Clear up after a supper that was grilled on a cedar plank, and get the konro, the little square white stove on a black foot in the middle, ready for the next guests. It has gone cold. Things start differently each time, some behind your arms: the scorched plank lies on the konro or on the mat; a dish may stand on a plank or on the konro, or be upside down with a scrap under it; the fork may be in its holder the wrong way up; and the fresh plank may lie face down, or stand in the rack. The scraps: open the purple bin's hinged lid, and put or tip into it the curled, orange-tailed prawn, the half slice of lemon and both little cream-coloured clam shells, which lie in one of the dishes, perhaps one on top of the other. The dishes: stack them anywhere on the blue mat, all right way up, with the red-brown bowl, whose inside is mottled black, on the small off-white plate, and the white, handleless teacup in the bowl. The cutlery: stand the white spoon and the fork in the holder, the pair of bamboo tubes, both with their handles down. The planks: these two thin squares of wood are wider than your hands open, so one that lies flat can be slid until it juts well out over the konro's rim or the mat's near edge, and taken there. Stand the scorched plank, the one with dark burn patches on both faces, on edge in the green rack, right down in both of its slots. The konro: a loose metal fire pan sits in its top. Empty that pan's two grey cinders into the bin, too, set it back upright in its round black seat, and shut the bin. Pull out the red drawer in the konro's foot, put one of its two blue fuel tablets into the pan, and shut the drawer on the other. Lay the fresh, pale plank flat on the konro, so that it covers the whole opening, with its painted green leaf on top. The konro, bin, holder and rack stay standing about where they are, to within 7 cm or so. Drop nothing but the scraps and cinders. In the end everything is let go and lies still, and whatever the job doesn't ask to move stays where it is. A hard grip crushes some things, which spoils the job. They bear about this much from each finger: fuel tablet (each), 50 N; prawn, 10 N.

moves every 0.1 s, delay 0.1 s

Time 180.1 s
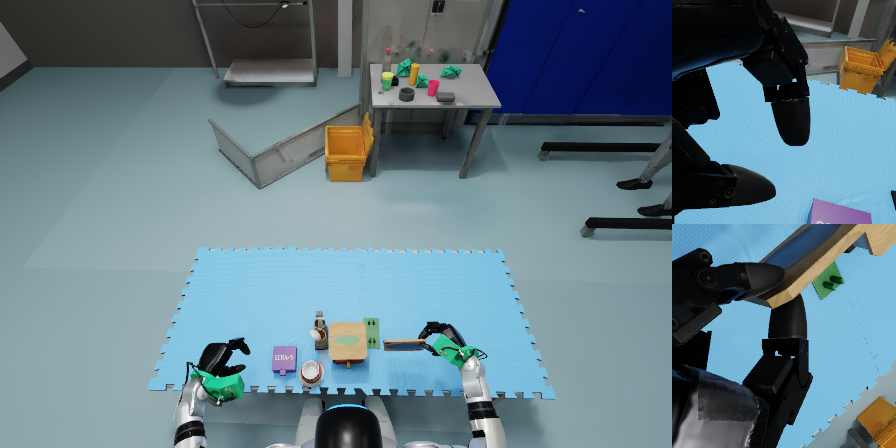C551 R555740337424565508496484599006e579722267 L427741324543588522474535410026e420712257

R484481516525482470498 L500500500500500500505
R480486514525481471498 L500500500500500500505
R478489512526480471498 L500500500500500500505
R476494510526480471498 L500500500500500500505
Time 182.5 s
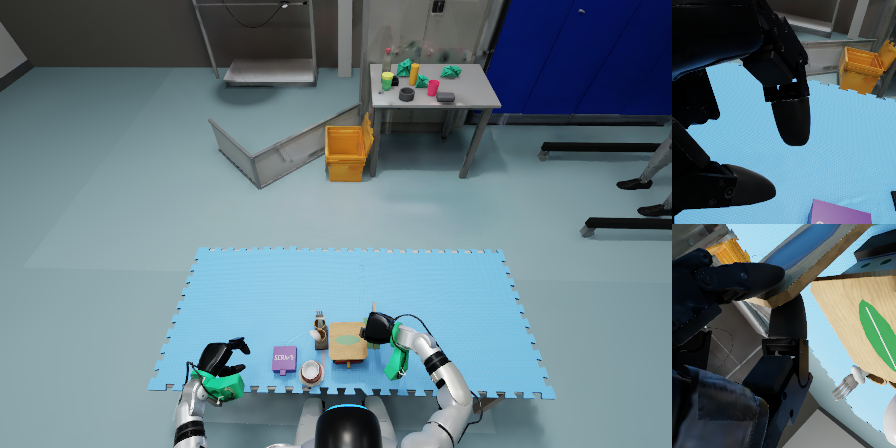C551 R524754350504588547400502505006e565719294 L427741324543588522474535410026e420712257

R500493504 L500500500500500500505
R499495503 L500500500500500500505
R500497501 L500500500500500500505
L500500500500500500505
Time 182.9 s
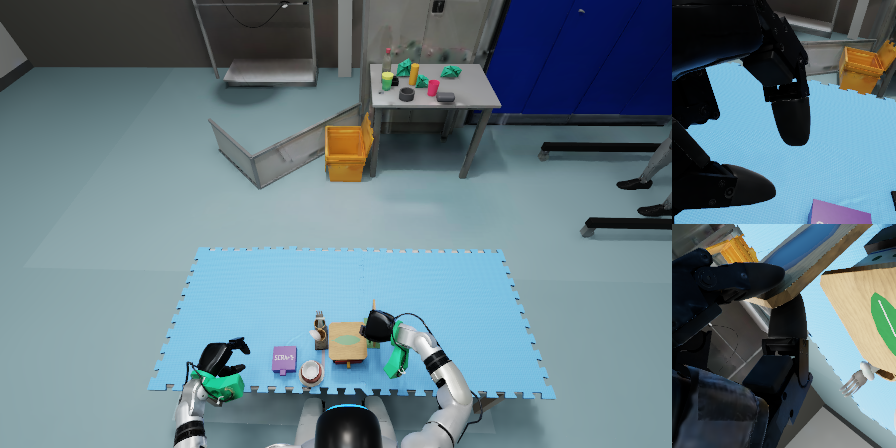C551 R524752351504587549400501506006e565719294 L427741324543588522474535410026e420712257

L500500500500500500505
L500500500500500500505
L500500500500500500505
L500500500500500500505
R498503502 L500500500500500500505
R496505504500500501498 L500500500500500500505
R498511504 L500500500500500500505
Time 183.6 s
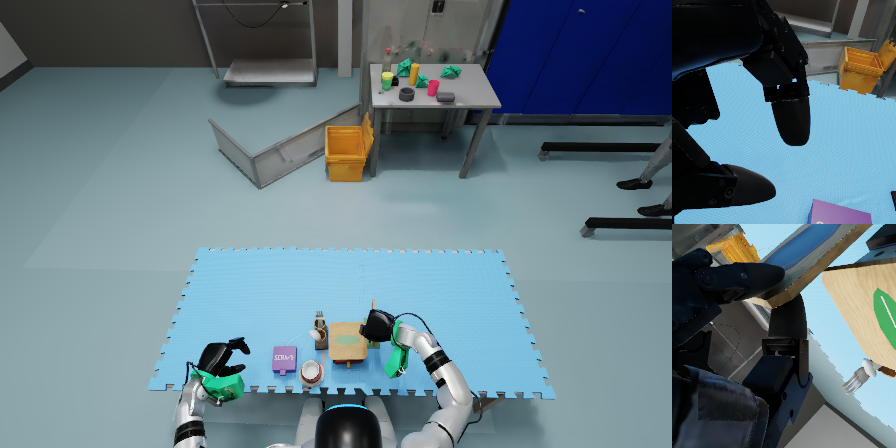C551 R523752351502587549400499505006e565719294 L427741324543588522474535410026e420712257

R501516502 L500500500500500500505
R502519501 L500500500500500500505
R502523499 L500500500500500500505
R502522499 L500500500500500500505
